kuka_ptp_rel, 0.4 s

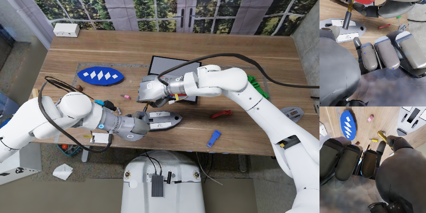R joints -16 -41 -46 -106 -44 47 29, 450 48 186, 24 11 -96, -40 -89 -20, 4, tips -59 -156 222, -59 -169 222, -31 -144 132, -12 -150 120, 3 -158 114. L joints 28 67 29 -145 120 -61 37, 383 75 197, 79 -23 -56, -41 -89 -20, 33, tips -68 144 222, -67 186 222, -29 146 128, -12 151 120, 5 160 111. Camera 121 -9 855, 42 1 -91, 0 -100 -2

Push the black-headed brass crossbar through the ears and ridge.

R: GRIP(0.0)
L: PTP_REL {A1 -4.84, A2 -8.97, A3 5.11, A4 -0.74, A5 1.12, A6 -12.18, A7 -9.18}
L: GRIP(24.2)
L: SET_thumb({thumb_x 1.5, thumb_y 2.5, thumb_z -0.7})
L: SET_index({index_x 1.2, index_y -2.5, index_z -0.5})
